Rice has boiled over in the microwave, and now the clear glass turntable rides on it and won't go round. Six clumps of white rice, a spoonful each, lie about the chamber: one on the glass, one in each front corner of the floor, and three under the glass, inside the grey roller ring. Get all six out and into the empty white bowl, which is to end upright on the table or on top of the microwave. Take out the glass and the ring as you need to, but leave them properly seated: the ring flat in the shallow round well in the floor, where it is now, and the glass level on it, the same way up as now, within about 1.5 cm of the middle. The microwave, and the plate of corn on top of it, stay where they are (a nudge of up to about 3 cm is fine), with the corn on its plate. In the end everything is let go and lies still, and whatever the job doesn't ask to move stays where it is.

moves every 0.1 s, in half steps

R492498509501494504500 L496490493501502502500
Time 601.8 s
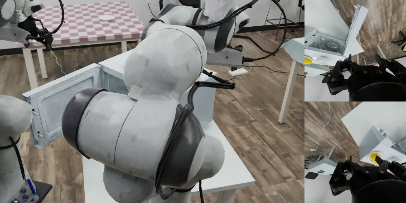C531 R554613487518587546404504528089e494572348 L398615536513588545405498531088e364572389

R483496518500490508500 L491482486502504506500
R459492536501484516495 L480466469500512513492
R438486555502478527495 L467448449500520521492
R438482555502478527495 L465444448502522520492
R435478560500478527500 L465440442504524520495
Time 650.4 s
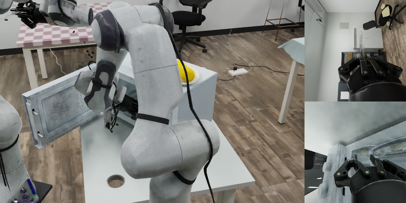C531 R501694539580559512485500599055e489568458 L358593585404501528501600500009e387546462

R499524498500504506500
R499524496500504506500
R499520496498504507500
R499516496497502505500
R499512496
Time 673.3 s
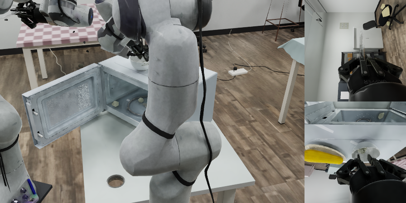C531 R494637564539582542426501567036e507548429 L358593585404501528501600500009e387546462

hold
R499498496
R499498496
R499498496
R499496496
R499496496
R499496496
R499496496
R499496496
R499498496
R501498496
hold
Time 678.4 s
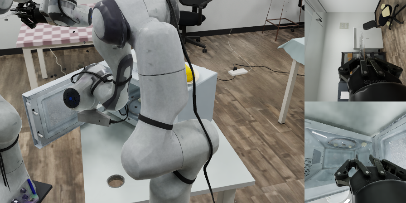C531 R459678555528548583405501532050e492557444 L358593585404501528501600500009e387546462

R489546539496492501500
R490542535496494501500
R490538535497494503500
R491536532497494503500
R493538531497496503500
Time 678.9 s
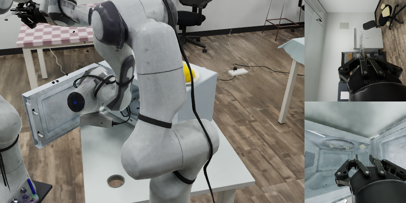C531 R458682558523547585403501526050e491560448 L358593585404501528501600500009e387546462

R495538531497496503500
R494534527
R495530525
R496524520
R496522520
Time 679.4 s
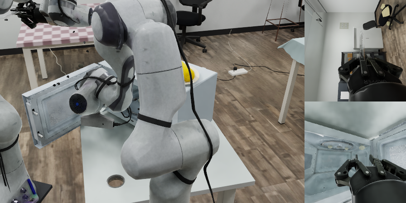C531 R457684559522547585403501524050e490561450 L358593585404501528501600500009e387546462

R497520518
R499520517
R497516511
R495510506
R494504500
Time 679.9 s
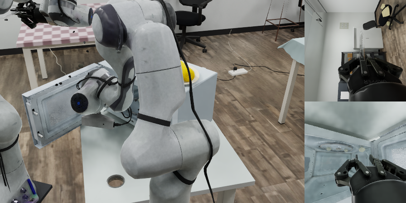C531 R457687562522549584403500525050e490563453 L358593585404501528501600500009e387546462

R495498497
R499494496
R501494497
R503494497
R504494499
R503494497
R503494497
R503494497
R503494497
R503494497
R503494497
R503494497
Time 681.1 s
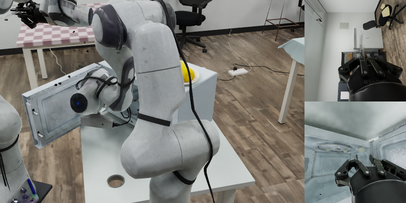C531 R457687562521549584403500525050e490564453 L358593585404501528501600500009e387546462

R503494497
R503496495
R503500495
R503500495
R503500497
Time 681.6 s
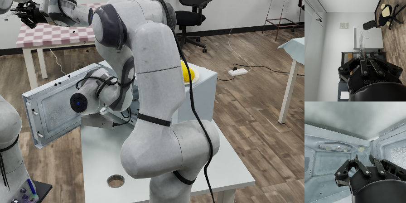C531 R457687562521549585403500525050e490563453 L358593585404501528501600500009e387546462

hold
hold
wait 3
R503508510499496498500
R506514519499494498500
R510526539500488500500
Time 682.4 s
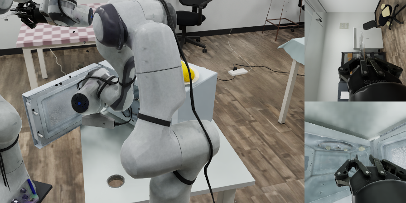C531 R457686562521548585403501523050e491563453 L358593585404501528501600500009e387546462

R513536548498484501500
R510546553497486503500
R504546547497490505500
R495550544497494505500
R489550539497496505500
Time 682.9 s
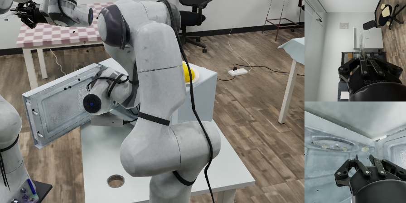C531 R461688568515547587401503515050e493565456 L358593585404501528501600500009e387546462

R486550536497496505500e504540547
R487548533497496505500e508538546
R492546534495496506500
R495538531497498505500
R492538528
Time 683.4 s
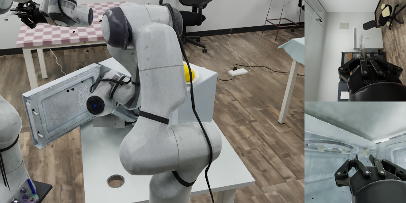C531 R462692571513548587401503513050e495568460 L358593585404501528501600500009e387546462

R486540523
R484540522
R485536519497500505500e506532534
R487532519498500507500e508528531
R489528518
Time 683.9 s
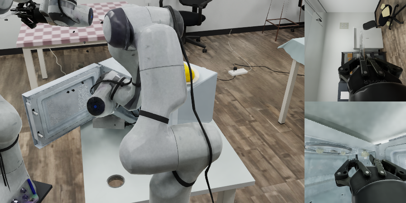C531 R461694571512548587401502512050e496569462 L358593585404501528501600500009e387546462

R491526519
R491524518
R488524514
R491520511499500503460
R495512506501500502460
